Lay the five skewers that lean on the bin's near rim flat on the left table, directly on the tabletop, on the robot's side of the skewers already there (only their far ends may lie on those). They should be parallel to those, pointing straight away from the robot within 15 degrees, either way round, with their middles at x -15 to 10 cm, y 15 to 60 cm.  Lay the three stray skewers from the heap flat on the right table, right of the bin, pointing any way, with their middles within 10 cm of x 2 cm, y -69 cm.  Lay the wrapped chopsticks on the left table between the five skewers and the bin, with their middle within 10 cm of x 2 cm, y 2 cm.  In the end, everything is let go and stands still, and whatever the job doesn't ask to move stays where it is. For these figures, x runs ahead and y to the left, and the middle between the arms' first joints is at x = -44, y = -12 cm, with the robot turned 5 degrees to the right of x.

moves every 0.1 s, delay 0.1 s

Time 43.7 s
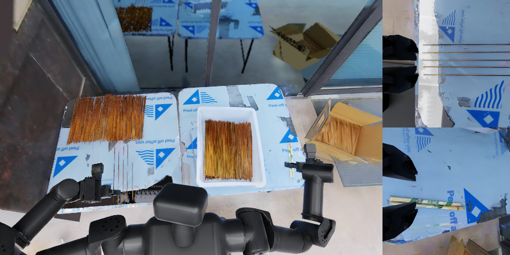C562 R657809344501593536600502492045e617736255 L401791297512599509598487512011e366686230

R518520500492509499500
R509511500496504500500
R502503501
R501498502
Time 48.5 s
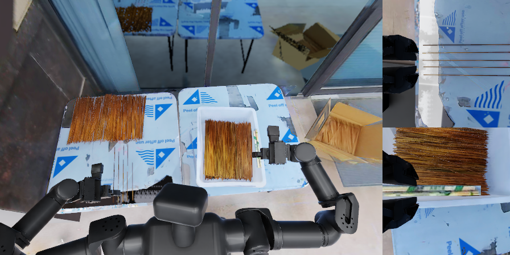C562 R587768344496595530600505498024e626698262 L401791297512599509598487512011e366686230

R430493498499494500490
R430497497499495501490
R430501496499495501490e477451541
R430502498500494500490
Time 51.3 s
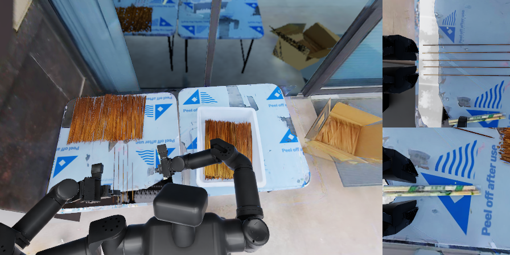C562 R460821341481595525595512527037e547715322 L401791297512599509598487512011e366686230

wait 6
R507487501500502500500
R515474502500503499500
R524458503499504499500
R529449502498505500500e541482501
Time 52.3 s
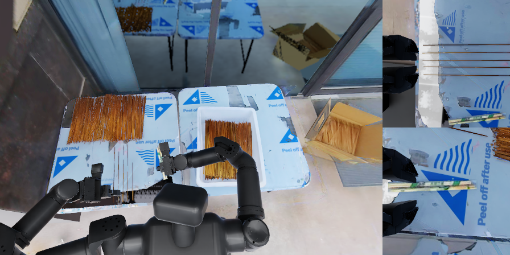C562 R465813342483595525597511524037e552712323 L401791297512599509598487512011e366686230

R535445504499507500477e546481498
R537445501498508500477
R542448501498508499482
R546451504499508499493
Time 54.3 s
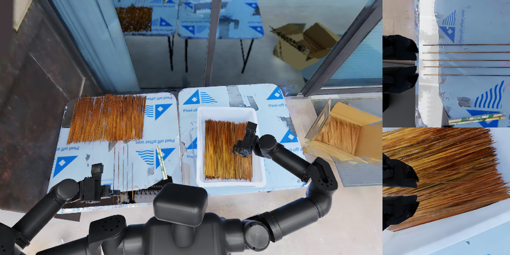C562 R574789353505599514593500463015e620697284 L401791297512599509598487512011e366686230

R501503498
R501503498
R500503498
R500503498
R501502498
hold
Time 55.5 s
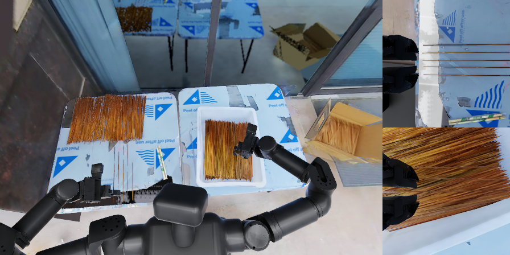C562 R574794353505599514594500465015e619698285 L401791297512599509598487512011e366686230

R500511500
R500507500
R500506500
R500506500
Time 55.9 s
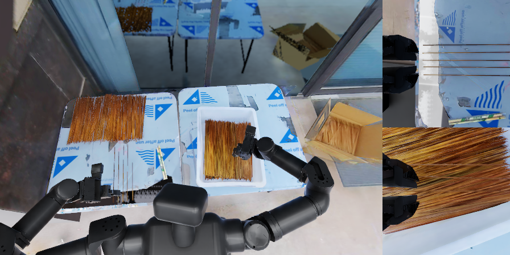C562 R574798352505599513594500465015e619699286 L401791297512599509598487512011e366686230

R500503500500500500485
R500501500500500500485
R500500501500500500491
hold
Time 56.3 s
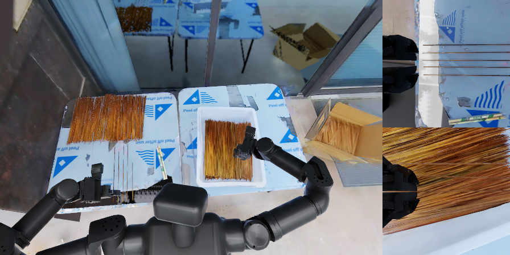C562 R574799352505599513594500465002e618699286 L401791297512599509598487512011e366686230

hold
hold
R499494500
R499488500
R500473501
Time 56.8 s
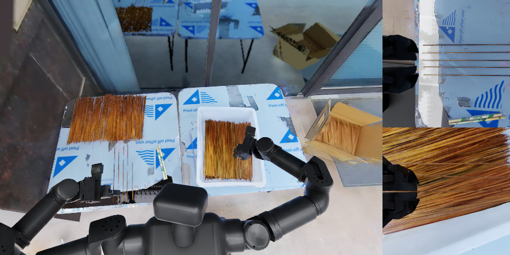C562 R574798352505599512594499465002e619699286 L401791297512599509598487512011e366686230

R500462503
R499457505
R499457504
R500473503
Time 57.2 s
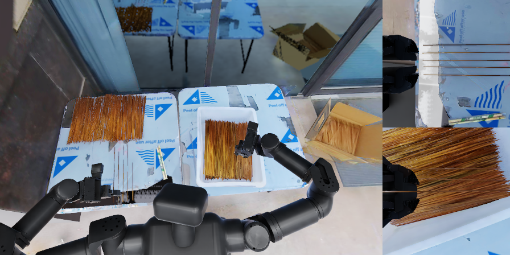C562 R574785352505599511594499465002e620696284 L401791297512599509598487512011e366686230

R500489503
R501498500
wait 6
R513492501500497500499
R527485502500495500499
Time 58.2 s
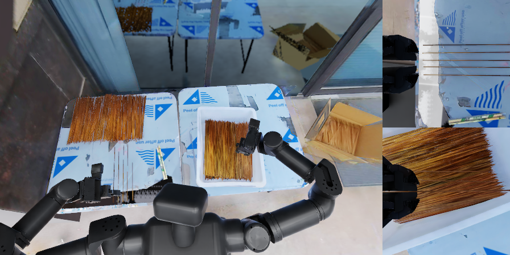C562 R575779352505599512595499468002e621695281 L401791297512599509598487512011e366686230

R547481507501493500499
R557480507501490500499
R567489507501489500499
R570498508501487501499
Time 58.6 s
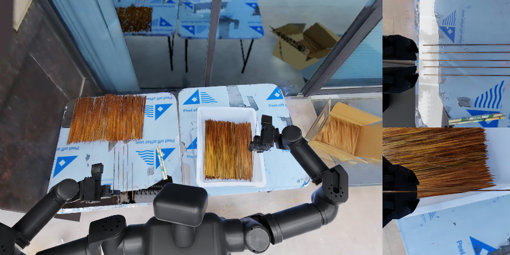C562 R597773355502599514599500484002e622694279 L401791297512599509598487512011e366686230

R565514505500489500499
R555525505500491500499
R544542501499494500499
R538552501
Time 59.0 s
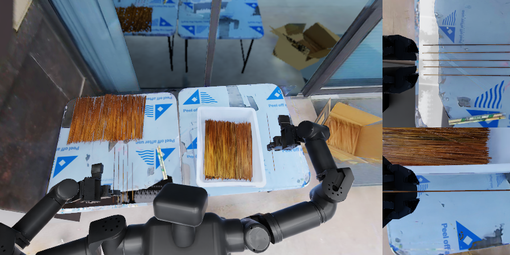C562 R622782358501599516600499498002e621695282 L401791297512599509598487512011e366686230

R530563499
R525568497e491515519
R518565494e489517520
R517558493497500499499
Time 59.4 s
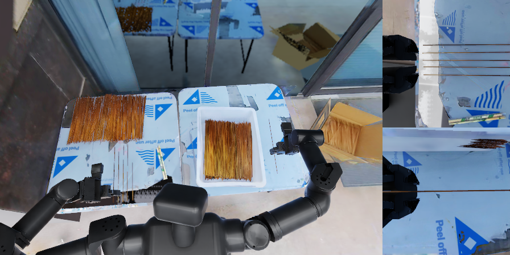C562 R630804360499599516600501498002e618699286 L401791297512599509598487512011e366686230

R510542495
R507530495
R505516497499500499514
R502509497499500499513
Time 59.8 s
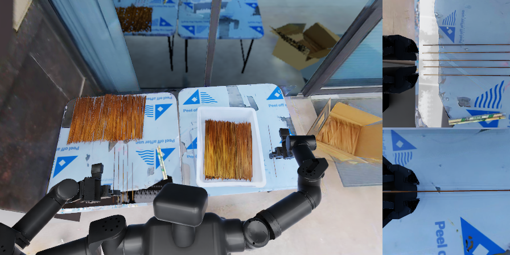C562 R634820359500599514600500498003e615705291 L401791297512599509598487512011e366686230

R500503499500500500510
R500502498
R500502499
R500502499
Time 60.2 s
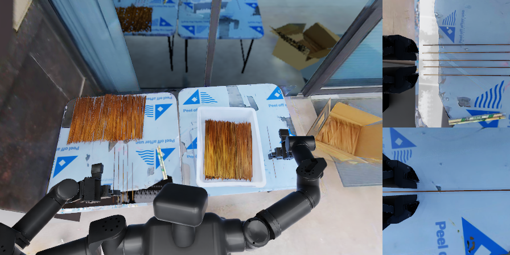C562 R634820359500599514600500498013e615706292 L401791297512599509598487512011e366686230

R500502498
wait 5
R497486500
R493473500500502500500
R487454504501504500500
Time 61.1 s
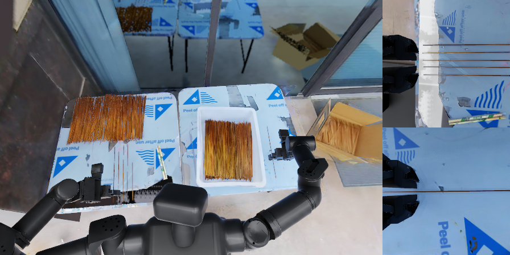C562 R634816357501599513600499497013e616703289 L401791297512599509598487512011e366686230

R482443505502504501500
R477436506502505501500
R474436505502505501500
R468438506502505501500
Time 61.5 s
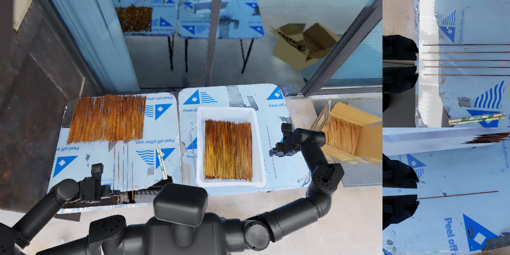C562 R625793356502599513599499489013e620696283 L401791297512599509598487512011e366686230

R465441504502507500500
R456454502502507500500
R449465501502506500500
R441488497500505500500
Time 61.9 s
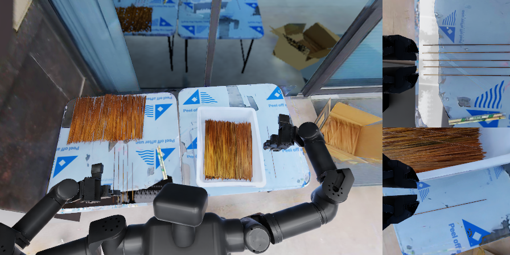C562 R607774356503599514597500477013e622693279 L401791297512599509598487512011e366686230

R437504497500506500500
R437519494499506500500
R438527494500504500500
R444531493499503500500
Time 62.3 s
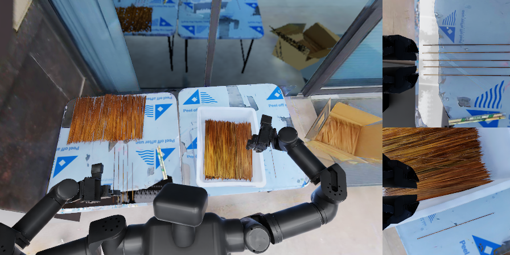C562 R582779355505599514594500467013e621694281 L401791297512599509598487512011e366686230

R451531493499503500500
R463525495
R472519496499501501500e491499516
R486510499e495497509
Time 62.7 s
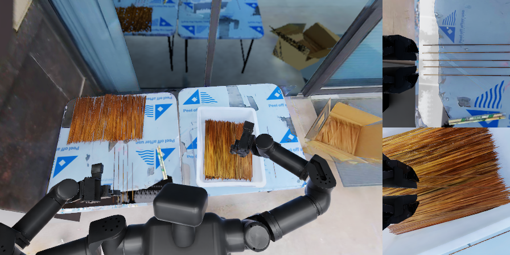C562 R566790353505599513593500463013e618696287 L401791297512599509598487512011e366686230

R496502500
R500498502
R500498502
R499498502
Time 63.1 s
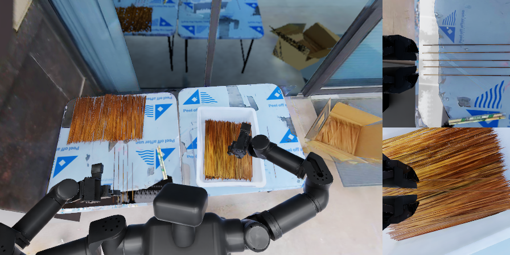C562 R565790353505599512593500464013e617696289 L401791297512599509598487512011e366686230

R499499501
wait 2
R499507500
R498514500
R499518498
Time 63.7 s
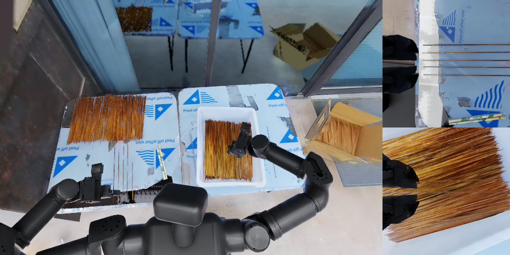C562 R565792353505599513593501463013e616696290 L401791297512599509598487512011e366686230

R500517498
R501513499
R501510498
R500508498
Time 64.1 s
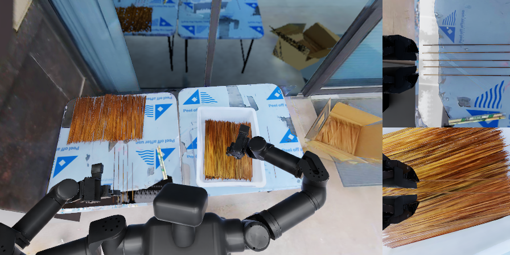C562 R565797353505599513593500463013e616697291 L401791297512599509598487512011e366686230

R500507498
R500505499500500499487
R501503499500500499487
R500502498500500500492
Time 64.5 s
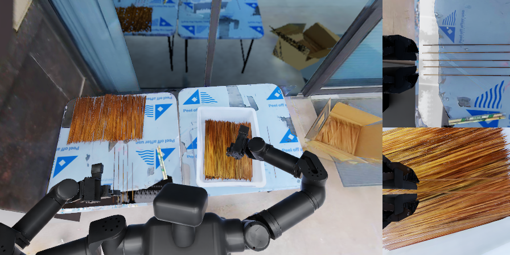C562 R564798354505599514593500463002e615698291 L401791297512599509598487512011e366686230

R501502498
R501502497
R501502497
R501496498
R501489498
R500474500
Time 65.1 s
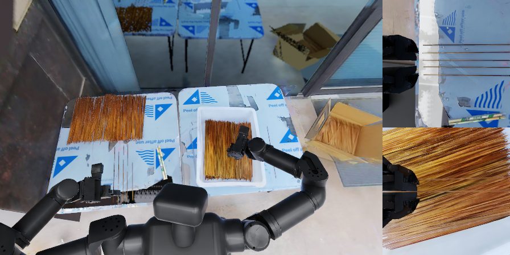C562 R565797352506599512593499463002e616697290 L401791297512599509598487512011e366686230

R499462504
R498457506
R498457505
R498473504
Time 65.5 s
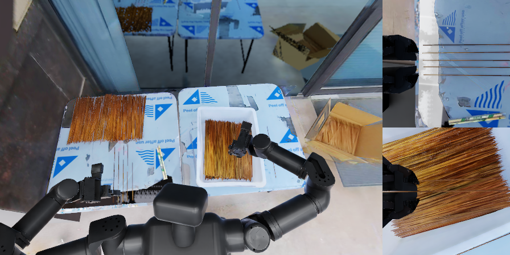C562 R565783352506599512593499463002e617694288 L401791297512599509598487512011e366686230

R498489504
R499498501
R500498501
R500498501
R500498501
R500498501
R500498501
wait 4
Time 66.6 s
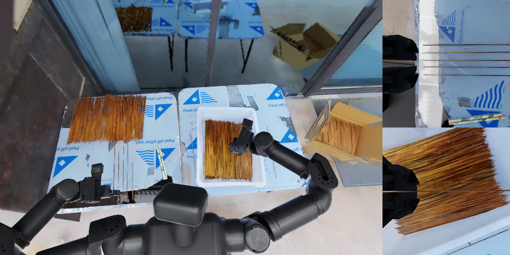C562 R565780353505599513593500463002e619693286 L401791297512599509598487512011e366686230

R513497501500498500499
R527494502500496500499
R545490505501494500499
R553488506500491500499
R561487507500489499499
